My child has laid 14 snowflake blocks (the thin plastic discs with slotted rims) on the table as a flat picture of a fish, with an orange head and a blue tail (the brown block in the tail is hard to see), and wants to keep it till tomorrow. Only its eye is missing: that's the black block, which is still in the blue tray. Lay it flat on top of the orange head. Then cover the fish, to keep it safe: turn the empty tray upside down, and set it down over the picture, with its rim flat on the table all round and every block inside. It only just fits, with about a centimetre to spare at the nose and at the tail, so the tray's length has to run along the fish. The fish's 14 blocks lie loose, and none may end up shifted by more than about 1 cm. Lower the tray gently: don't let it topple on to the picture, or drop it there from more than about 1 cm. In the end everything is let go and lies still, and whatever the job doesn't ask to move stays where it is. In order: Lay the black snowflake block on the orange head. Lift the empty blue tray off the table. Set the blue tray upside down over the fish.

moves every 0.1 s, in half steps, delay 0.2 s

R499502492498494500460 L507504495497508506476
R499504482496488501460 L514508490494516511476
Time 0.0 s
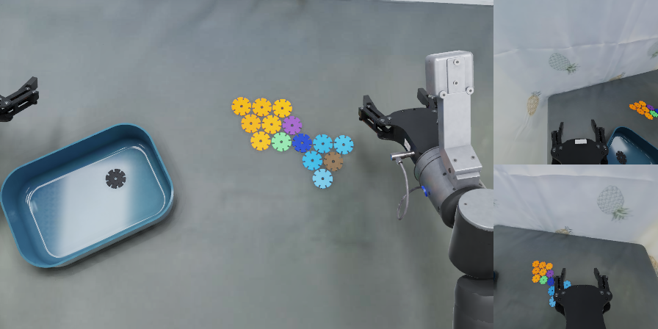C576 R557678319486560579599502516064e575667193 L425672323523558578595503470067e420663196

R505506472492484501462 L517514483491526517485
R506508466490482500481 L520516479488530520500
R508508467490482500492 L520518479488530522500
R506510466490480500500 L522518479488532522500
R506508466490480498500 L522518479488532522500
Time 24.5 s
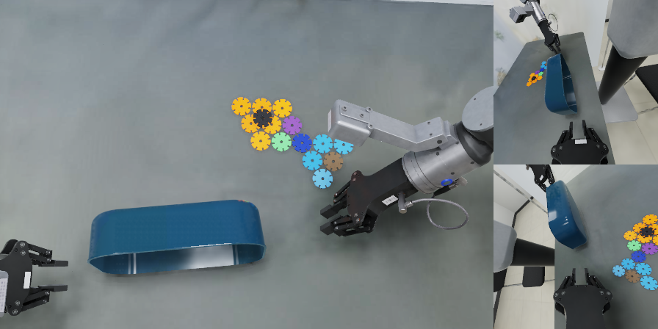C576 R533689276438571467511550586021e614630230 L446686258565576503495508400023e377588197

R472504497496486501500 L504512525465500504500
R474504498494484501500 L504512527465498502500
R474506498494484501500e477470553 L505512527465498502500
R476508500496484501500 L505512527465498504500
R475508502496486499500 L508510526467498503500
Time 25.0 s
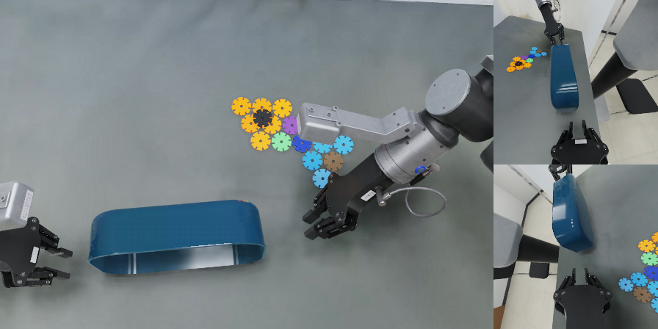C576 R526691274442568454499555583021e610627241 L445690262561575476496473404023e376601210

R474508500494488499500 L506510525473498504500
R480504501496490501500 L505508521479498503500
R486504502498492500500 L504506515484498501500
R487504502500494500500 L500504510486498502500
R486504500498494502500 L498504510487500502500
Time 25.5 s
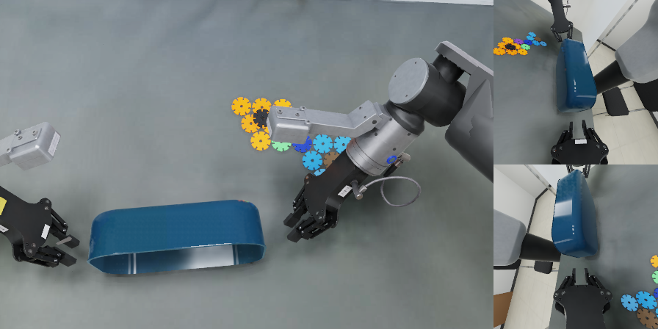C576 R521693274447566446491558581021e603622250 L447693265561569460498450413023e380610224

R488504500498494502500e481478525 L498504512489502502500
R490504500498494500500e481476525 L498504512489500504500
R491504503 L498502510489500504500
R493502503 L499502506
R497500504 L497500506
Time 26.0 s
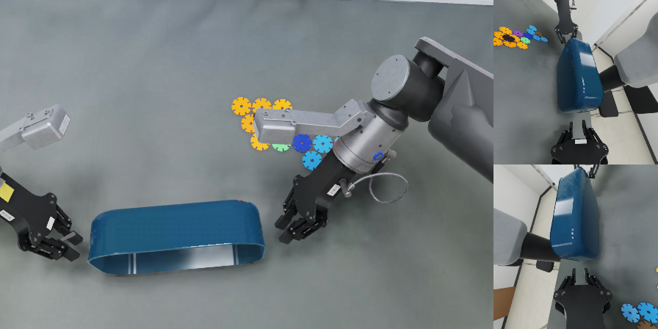C576 R518694273449564443487560579021e600620255 L447694267560564452500440420023e383606233

hold
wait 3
L506500499
L514500498
R482500497500496500500 L523500496500498500500
R466500496e476482524 L527500496
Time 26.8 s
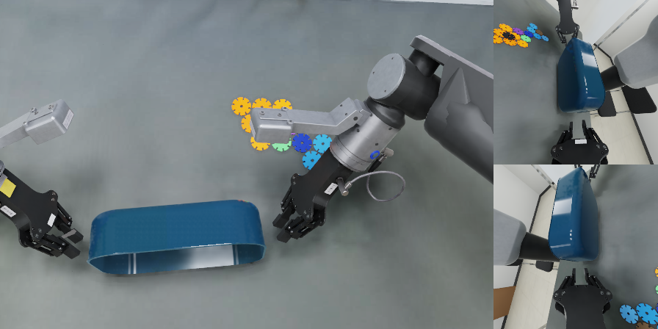C576 R518694274449564443487560579021e598619256 L448694268559565452500440420023e384604236

R468500497e476478524 L525500498
R484502501 L522500500
R486500500 L518500501e506486513
R484500499 L518498501e506484513
R486484500506498501500e501476508 L518482503506502499500
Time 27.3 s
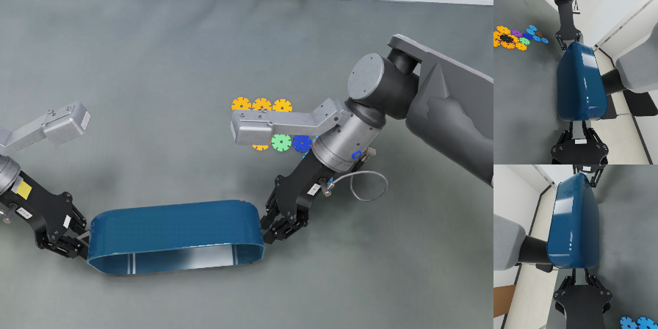C576 R513694273450564442486560579021e596616259 L452695267559565452502440420023e384604237

R486470500512498502500e511462504 L517468505513502498500
R490458500517500505500 L521460510519502497500
R494458501521502506500 L524460516523504498500
R496460501523502506500 L527462521527508498500
R497462504525502506500 L528466525527508496500
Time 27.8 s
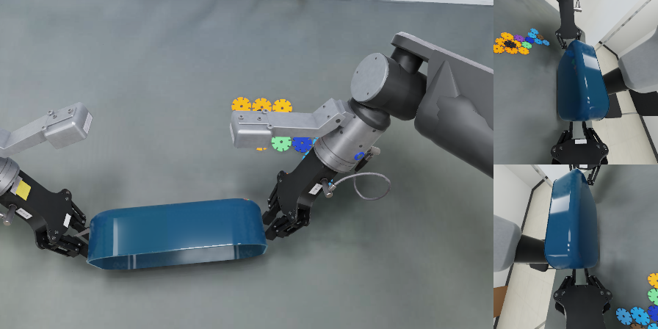C576 R514691274451572451488550586020e600611257 L453690269557571459502449414023e383600234

R503468507527504507500 L532470528529510497500
R505470509527506507500 L535474532531512497500
R510476510530508505500 L540478537531514497500e505486509
R512480512532510503500 L544482542533514497500e508488515
R516484513532510501500 L547488545533518496500
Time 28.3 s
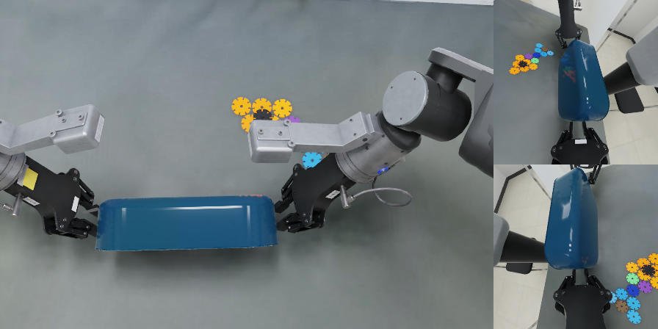C576 R519687279448582477495524597020e612606246 L458686279552582477495476403023e382598233

R518486513532510501500 L551490545531520495500
R520490516532512501500 L552492550531520495500
R520492516530514501500 L554494552532520493500
R520494514529514499500 L556496552532518493500
R520496514531512497500 L556498552532520493500
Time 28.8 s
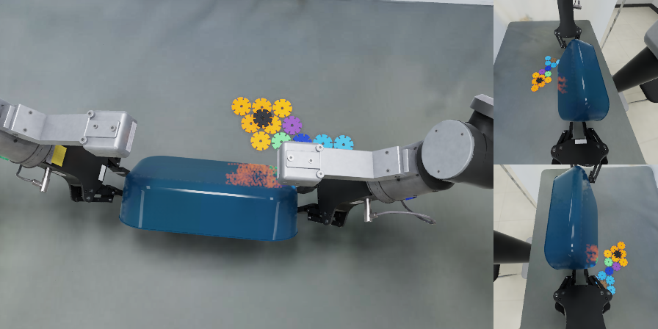C576 R526686285449586506507498600020e620604235 L466686291550586492481502402023e385597238

R518500513531512497500 L556500550530520491500
R518504511529514495500 L558502551528520491500
R518504511527514495500 L559504549528520489500e521526530
R516506511527512495500 L558504551530520489500e522530528
R516508513526512492500 L557506544526518488500
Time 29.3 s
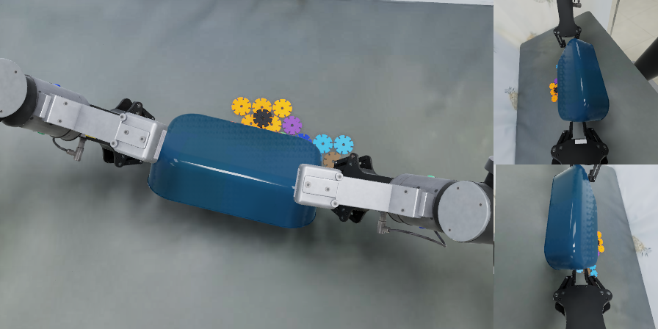C576 R536688292459582540522466592020e625605225 L478687309555583510466533412023e390600247

R514510511526512492500 L556508542526518488500
R509508510524510492500 L551508537524516488500
R507512505522510492500 L550510531522514488500
R503510509522508492500 L544510530522514488500
R501512506519506493500 L542510525520514487500
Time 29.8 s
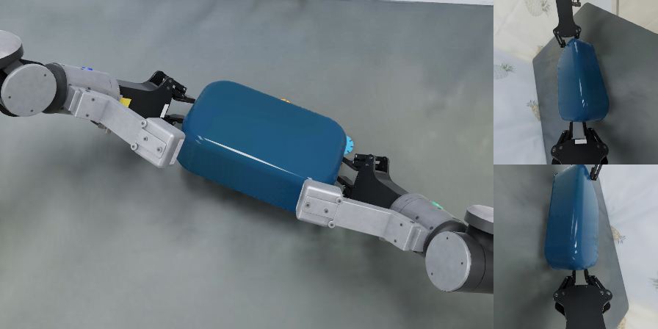C576 R543691297474574563528444578020e625608223 L487690321563574522460556427023e396606252

R501512506519506493500 L541510523520512487500
R503512507520506491500 L539512519518512487500
R499514506520506491500 L536512516518510487500
R497512508518504491500 L532512514516508489500
R492510501511502496500 L526508502510506491500
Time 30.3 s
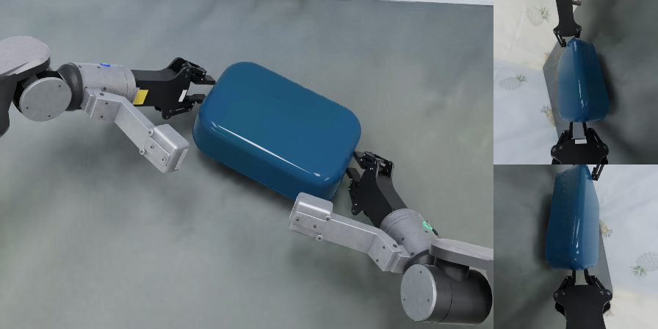C576 R547693300486564576528429565020e623613226 L493693328571564529460571442023e400611256

R493506503511502496500e492528501 L524506500510506491500e510526500
R495504505513502494500 L526504502512508490500
R493504503513502496500 L524506500510506491500
R493504503511500496500 L523506498508504491500
R493504505511500496500 L521506497510504491500
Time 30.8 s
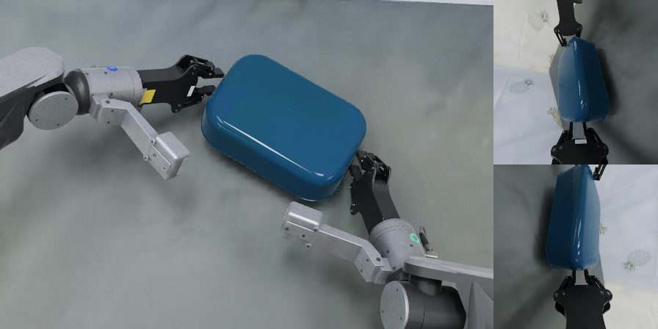C576 R548696301493556583524420555020e620620228 L496696332576556534463579452023e403616257

R493504505511500496500 L521506497510506491500
R492502501509500497500 L519502493505506493500
R492500501511500496500 L519500493508504491500
R493498503515500492500 L521498495512504490500
R491498503509500495500 L517502493507504493500
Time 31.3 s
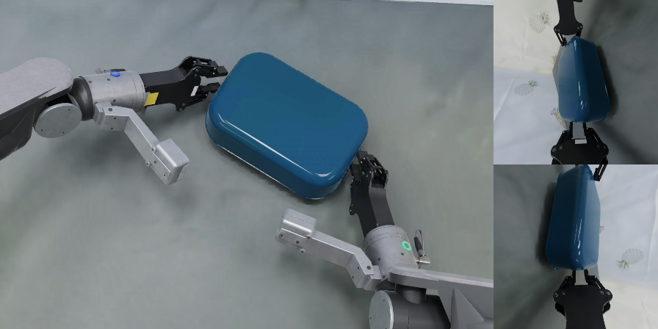C576 R549698302497548588520414547020e618624229 L497697334579548538467586460023e405619257

R488498500 L516500491
R489494502 L516496491
R491494503 L516494491
R491494503 L516494491
R491494503 L516494491
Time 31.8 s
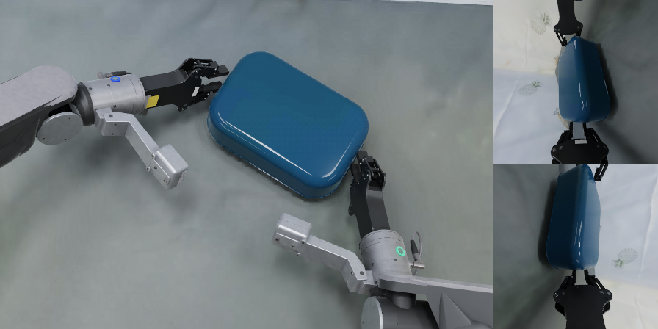C576 R549698302499546589519413546020e617627229 L497697334580547539468587462023e406621257

R491494503 L514496490
R492494501 L514496490
R492494501 L514496490
R489494502 L514494490
R489494502 L514494490
R491494503 L514496490
R491492503 L514494490
R491500503 L516502491
R493506503504498503500 L516508489501502496500
R494512501 L516514487
R492512501 L515516486
R490510500502496500500 L514514488
R490504500 L514508488
R492504501 L514508488
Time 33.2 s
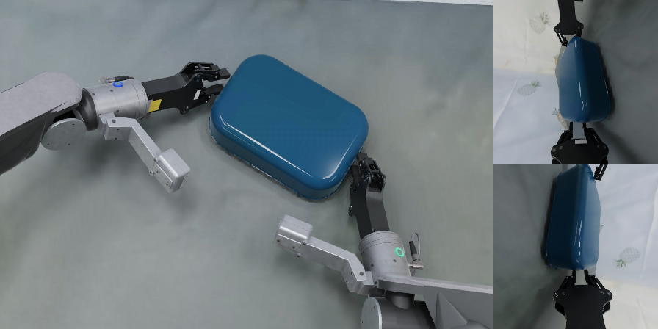C576 R549702303498545589518412545020e616628229 L498701334580546540469587463023e407623257

R490506500 L514508488
R490510500 L514512488
R490508500 L514510488
R490502500 L514504488
R490498498 L512502488
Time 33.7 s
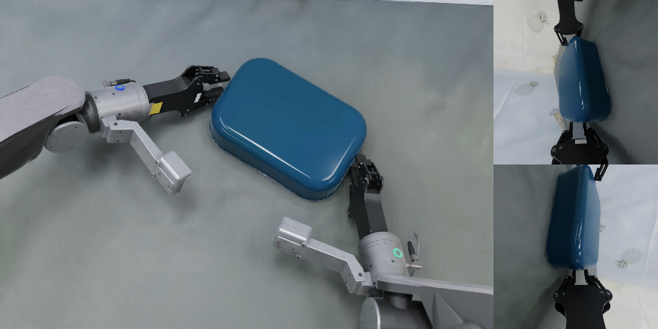C576 R550704303498545589518412545020e615629230 L498703334580546540469587463023e408624257

R490498498 L515500486
R490498498 L515500486
R490498498 L514500488
R490498498 L514500488
R490498498 L515500486
R490498498 L513500486
R490498498 L513500486
R490498498 L513500486
R490498498 L513500486
R490498498 L513500486
R490498498 L513500486
R496500499 L505500495500502498500
R502500498500500500500 L496498501500500500500
R512500492 L489498504
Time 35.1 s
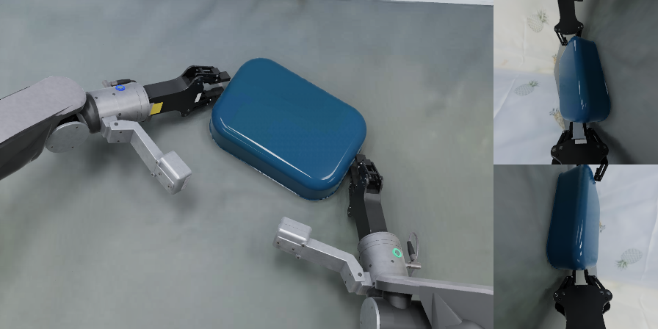C576 R549704303498545589518412545020e616629229 L498703334580545540469588463023e408624257

R520498487 L482496509
R534482479 L464482522
R543468473 L452466532
R540436478 L454432533
R531410483 L463406526
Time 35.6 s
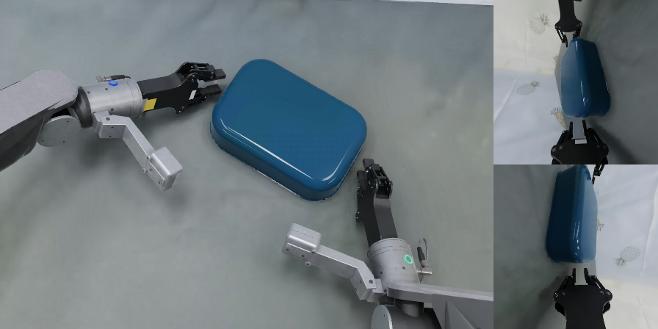C576 R554700299497545589518412544020e619625226 L494700336581545538469587463023e407622257

R519436495 L481432515
R510476500 L490474509
R506500499 L494500501
R504502499 L491502505
R504502499 L491502505
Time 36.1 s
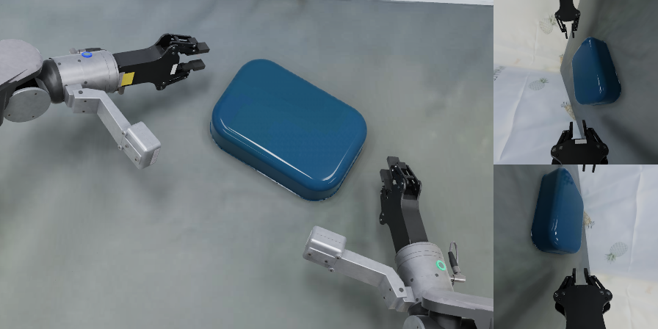C576 R557689298497545589518412544020e624616220 L490688338580545539469588463023e402616256

R504502499 L493500503
R504502499 L495500503
hold
Le499508496
Le499508496
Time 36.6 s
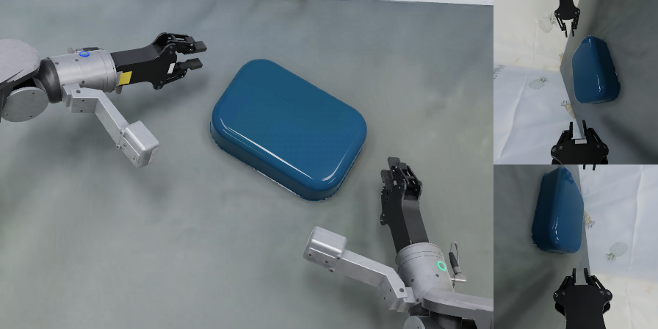C576 R558689297498545589518412545020e624616220 L489688339580545540469587463023e401616255

hold
hold
hold
hold
hold
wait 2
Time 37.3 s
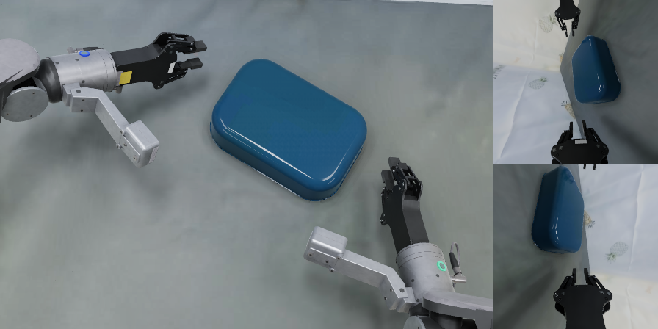C576 R558689297498545589518412545020e624616220 L489688339580545540469587463023e401617255

hold
hold
hold
hold
hold
